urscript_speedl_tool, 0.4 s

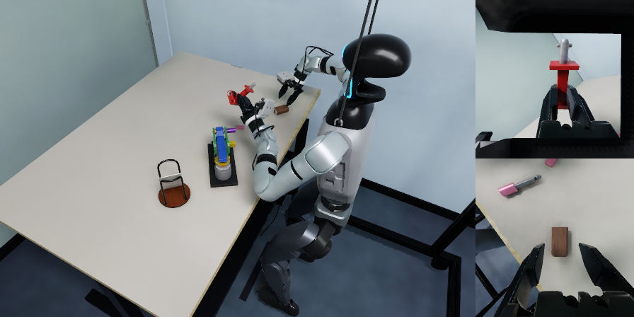R 194 784 1073, -47 85 -23, -44 -1 90, 54. L 14 627 875, -44 -39 81, 58 56 59, 14. Camera 843, 0 73 69, 100 -1 0

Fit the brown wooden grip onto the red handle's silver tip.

speedl(in_tool([0.000, 0.002, -0.001, 0.00, -0.01, 0.01]), a=5) # right
rq_move(86) # right
speedl(in_tool([0.000, 0.000, 0.000, 0.00, 0.00, 0.00]), a=5) # left
rq_move(255) # left
